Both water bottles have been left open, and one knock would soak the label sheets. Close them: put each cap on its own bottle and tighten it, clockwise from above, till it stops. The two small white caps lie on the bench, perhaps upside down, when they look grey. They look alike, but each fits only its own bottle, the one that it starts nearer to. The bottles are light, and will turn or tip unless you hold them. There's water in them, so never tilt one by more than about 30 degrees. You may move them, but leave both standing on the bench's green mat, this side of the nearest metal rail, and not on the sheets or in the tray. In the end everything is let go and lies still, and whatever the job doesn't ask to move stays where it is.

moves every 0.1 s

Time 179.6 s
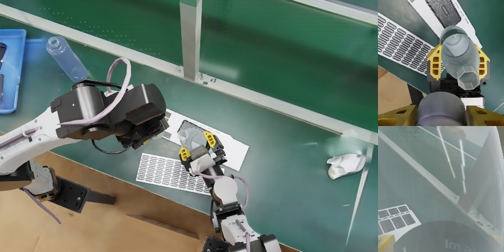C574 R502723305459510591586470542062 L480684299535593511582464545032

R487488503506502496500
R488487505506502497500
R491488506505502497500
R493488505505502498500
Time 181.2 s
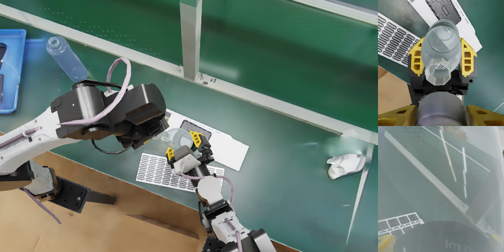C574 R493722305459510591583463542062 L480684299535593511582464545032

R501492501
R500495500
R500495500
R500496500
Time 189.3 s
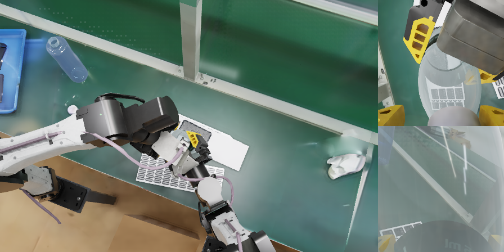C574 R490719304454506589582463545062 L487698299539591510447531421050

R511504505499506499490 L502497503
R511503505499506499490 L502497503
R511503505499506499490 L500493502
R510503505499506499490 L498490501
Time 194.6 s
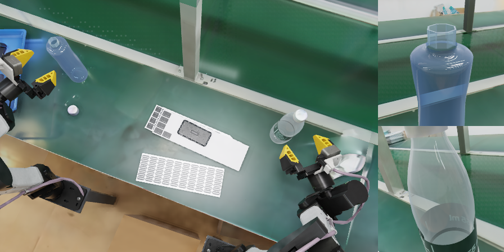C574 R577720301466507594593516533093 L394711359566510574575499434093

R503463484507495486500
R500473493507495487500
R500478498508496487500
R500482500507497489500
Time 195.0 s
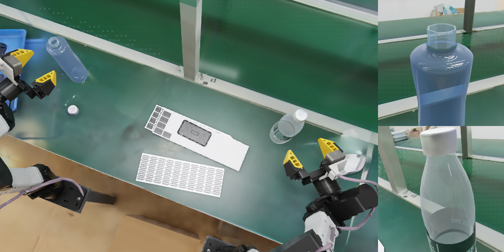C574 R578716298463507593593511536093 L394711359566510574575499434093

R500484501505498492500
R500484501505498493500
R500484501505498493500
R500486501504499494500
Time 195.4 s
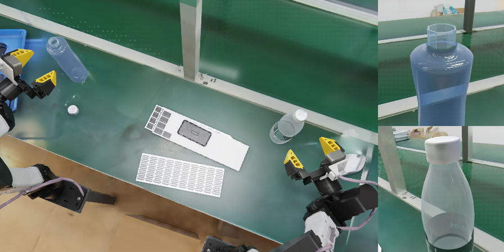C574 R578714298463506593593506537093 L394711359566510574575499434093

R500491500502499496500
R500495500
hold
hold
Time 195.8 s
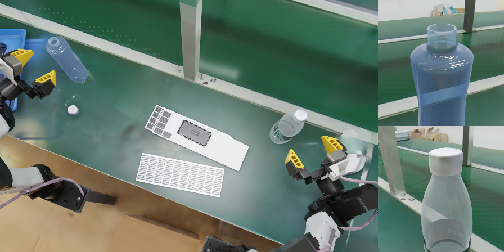C574 R578711298462506592593502538093 L394711359566510575575499434093

hold
hold
L502504502
L504508504
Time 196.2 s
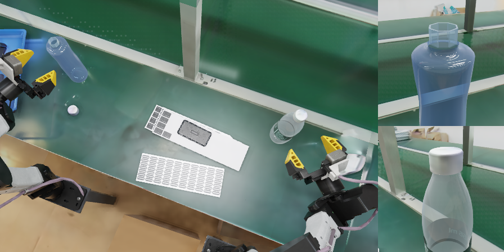C574 R578712298462506592593503538093 L393712360566510575575499434093

L510519509501500498500
L516528512
L522542513496500494500
L523546512494500493500
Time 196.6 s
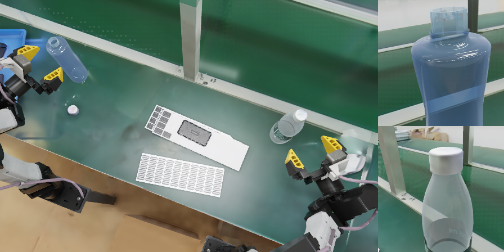C574 R578712298462506592593503538093 L397718365566504575575506434093

L522540513494499493500
L521534512493499494500
L519524511494499495500
L517515513496499497500
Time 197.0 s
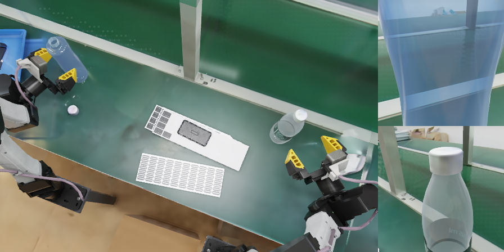C574 R578712298462506592593503538093 L402729370566505575575499434093

L513507511
L511503509
L508502504
L507501501
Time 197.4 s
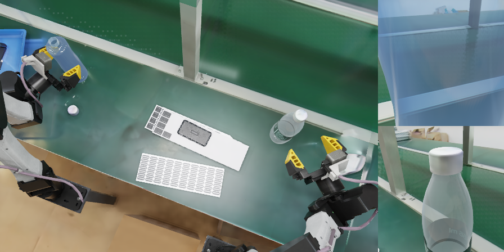C574 R578712298462506592593503538093 L404730373565506576576499435093

L506500499
L506500499
L507500499500501499495
L507500499500501499495
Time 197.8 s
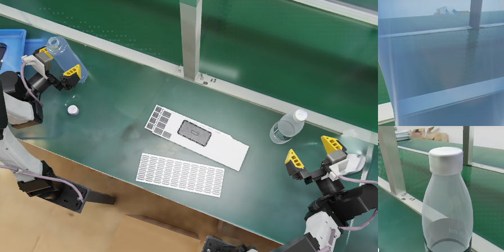C574 R578712298462506592593503538093 L404730373565505576576499435090

L505501499500501499490
L503501498499501500490
L502502498499500500490
L502501498500500500490
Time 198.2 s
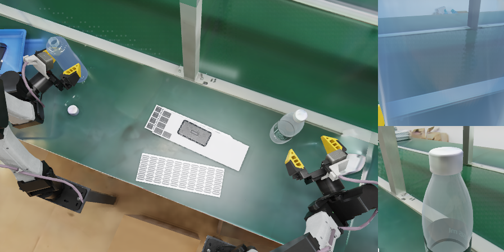C574 R578712298462506592593503538093 L405730373566505575575498434078

L501500499500500500490
L500500498500500500490
L500501498499500500490
L500501498499500500490
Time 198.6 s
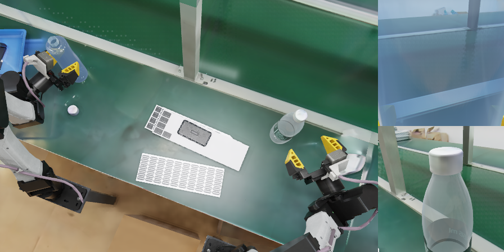C574 R578712298462506592593503538093 L406730373566505575575499434062

L500501498500500500490
L500501498500500500490
L500501498499500500495
L500501499499500500495
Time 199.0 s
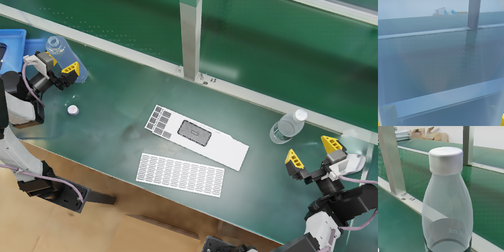C574 R578712298462506592593503538093 L406730373566505575575499434061

L500497499500500500495
L500494499500500500505
L501485498
L502477498500501500500
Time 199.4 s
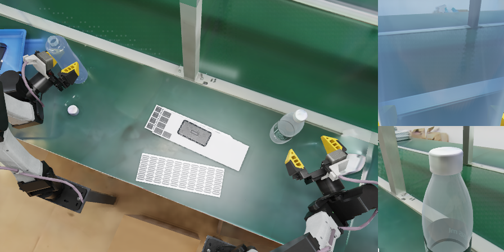C574 R578712298462506592593503538093 L406730372565507576576495435061

L510471495502504501500
L519466493506507501500
L531469487508511501500
L538478483506513501500
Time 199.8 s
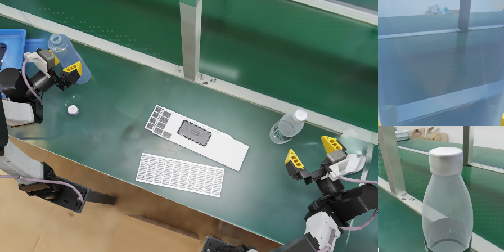C574 R578712298462506592593503538093 L412724369569507572572495431061

L535485483504512501500
L535486482505513501500
L537486482506513501500
L538487481506514500500
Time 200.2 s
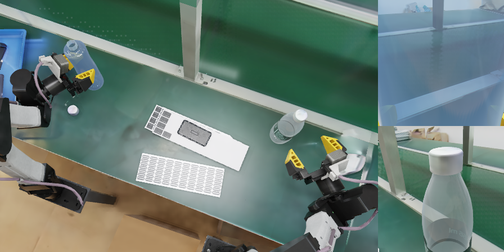C574 R578712298462506592593503538093 L424724363578508562563494422061

L539487480506514500500
L539486480506514500500
L538485481506514500500
L537485482507513500500
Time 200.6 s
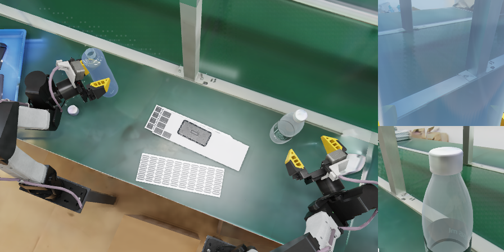C574 R578712298462506592593503538093 L437724357586508550551494414061

L538486481506513499500
L536487482506513499500
L534491484506511499500
L530494487506510499500
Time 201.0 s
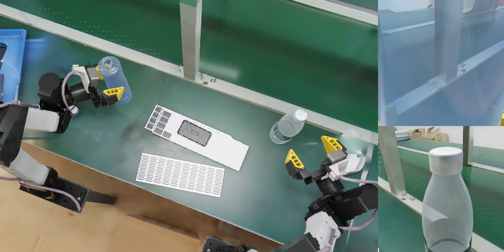C574 R578712298462506592593503538093 L449723350593507537538496407061

L524497492505508499500
L517505497503505500500
L512506500504503499500
L510505502504502499500
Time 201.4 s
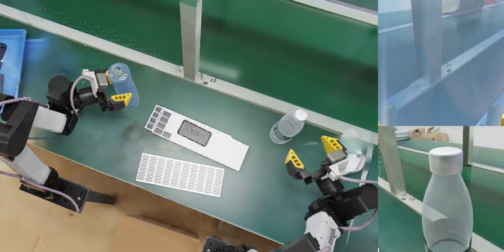C574 R578712298462506592593503538093 L454726346595507531531496405061

L506506503503501499500
L504504504503500499500
L503504505503500500500
L503503504
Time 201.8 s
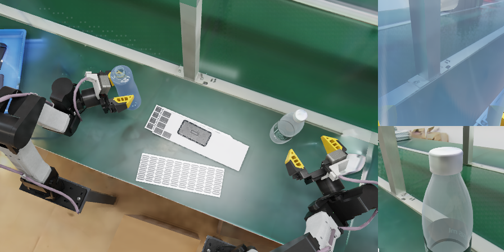C574 R578712298462506592593503538093 L455729346595507531531496405061

L503503504503501499500
L502503504504501499500
L502503504
L502504504
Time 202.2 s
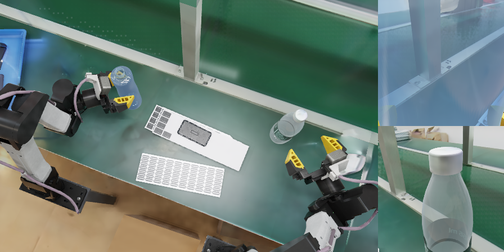C574 R578712298462506592593503538093 L455730347595505531531498405061

L502503504
L502503504
L502503504
L502503504
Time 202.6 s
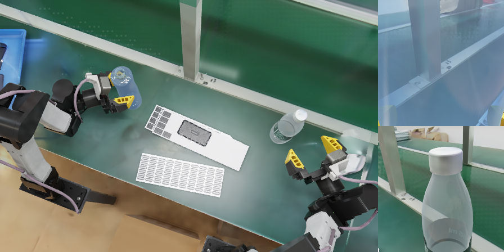C574 R578712298462506592593503538093 L455730347595505531531498405061

L502503504
L502503504
L502503504
L502503504
L502503504500500500533
L502503504500500500533
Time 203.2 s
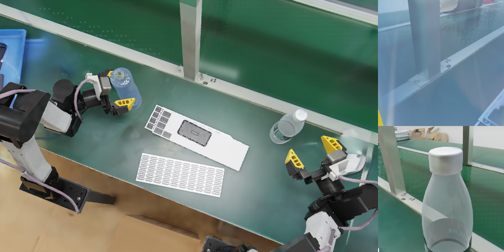C574 R578712298462506592593503538093 L455731346595506531531497405084

L502500504501500500518
L502496504
L502496503
L501497501
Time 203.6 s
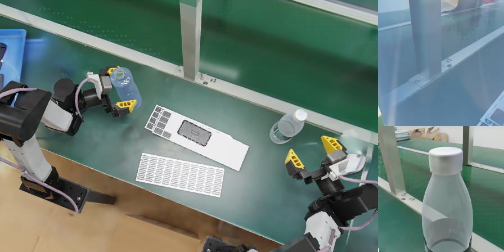C574 R578712298462506592593503538093 L455731347595506530531498405093

R496500496500502499500 L497496500
R491500493500504499500 L494495498
R476502484500507497500 L485487495
R464507477499510498500 L477478492501500501500
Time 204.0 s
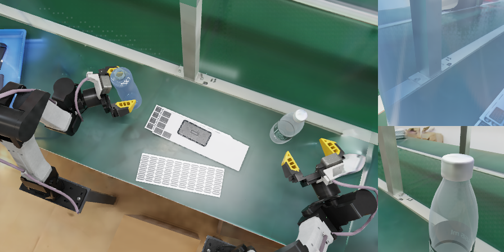C574 R573710295467506594594497533093 L454731347595507531531496405093

R451508477500510496500 L467464488502500501500
R444508480501509494500 L463455484503502502500
R438509491501504496500 L463457482501500502500
R438510500501500497500 L466460481500499502500
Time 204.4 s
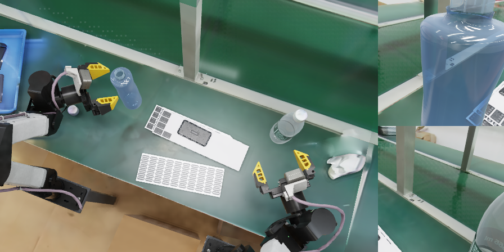C574 R553708289471504595594483530093 L442720345593513534535490407093

R440513510499495502500 L470476485493493501472
R442514516497492505500 L473486490488488501472
R444514521494491507500 L474499496481481501486
R444514524492490507500 L473508501475475501500
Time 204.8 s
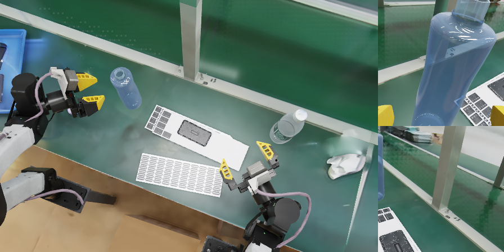C574 R529708294455503589588483545093 L434717340588523542547473416066

R446514528490491507500 L472513504471470501500
R447508531491492506500 L470517505469468501500
R447502535493495504500 L469518506468466502500
R447500536494496504500 L468516508468466503500
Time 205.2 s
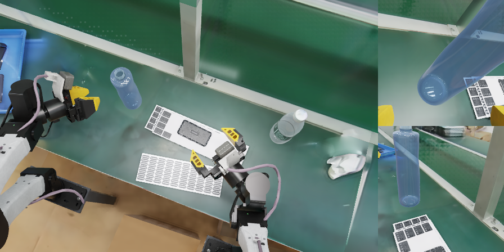C574 R508712303441509580580492560093 L427726338572545552569449449066

R447501537494498504500 L468512510470466504500
R447502538494500504500 L469510510471467505500
R447502539496501503500 L470511508470467508500
R448503541497503504500 L471513507468468509500
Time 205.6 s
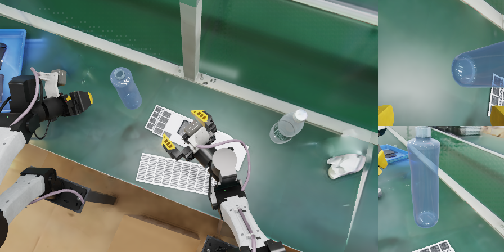C574 R488711314436511576576496565093 L418731338551571549583444494066

R448504542498504504500 L471514506469470512500
R447505542498505505500 L471514506469471514500
R452505538499506505500 L472514505470472518500
R457505535499507505500 L472514505471473520500
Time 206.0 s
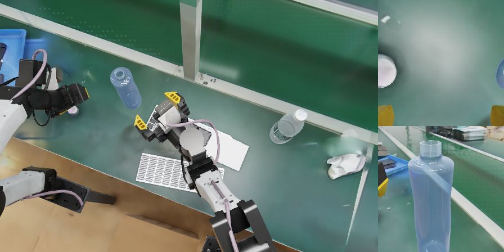C574 R470711327437509577577498564093 L411737337528593525587465535066

R470506526499507504500 L473513505474476521500
R479506519499506503500 L474512505477479521500
R489506511499504502500 L479508505484484518500
R493506506499502502500 L484504504490488514500
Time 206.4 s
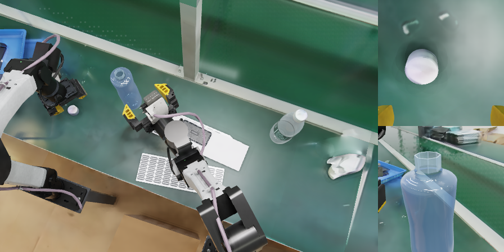C574 R465711333440507580580499560093 L405741337507600502583494555066

R495508502 L489500503496492509500
R494508501 L493499502499494505500
R494508501 L495499501500496503500
R494508500 L497499501500497502500
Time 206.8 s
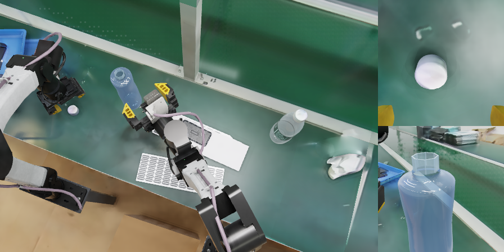C574 R464711334441507580580500559093 L404741338502600500581499558066

R495507499 L497499501500498502500
R497504499 L497499500
L498499500
hold
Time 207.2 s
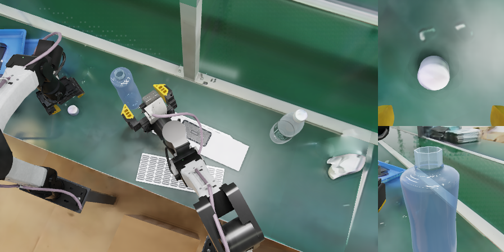C574 R463713334441507580580501560093 L403741338500600500580500559066

hold
hold
hold
hold
R497505499501500500500 L500504499
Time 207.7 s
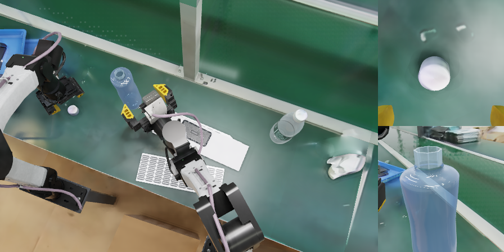C574 R463713334441507580580501559093 L403741338500600500580500560066

R495509498502500501500 L499508498
R489520501502500501500 L497518495
R486530503501500501500 L495528493
R483535512 L495534488497500500495
